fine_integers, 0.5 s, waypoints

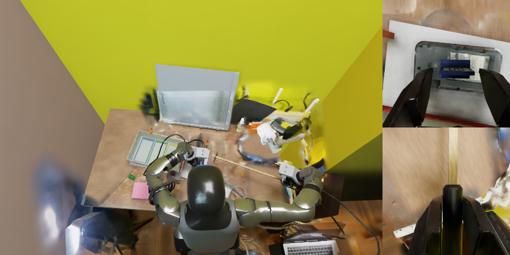R 159 -373 111, 15 31 -94, 90 -44 0, 18. L 298 24 40, -4 -37 -93, -99 10 1, 51. Camera -143 41 1156, 50 1 -87, -3 -100 -2
15948,-37340,11063,-24778,-15514,-4342,1807,29754,2365,4040,18957,-20986,3653,5113

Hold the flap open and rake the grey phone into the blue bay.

15995,-37296,11074,-24850,-15450,-4303,0,29754,2365,5440,18810,-21126,3606,5438
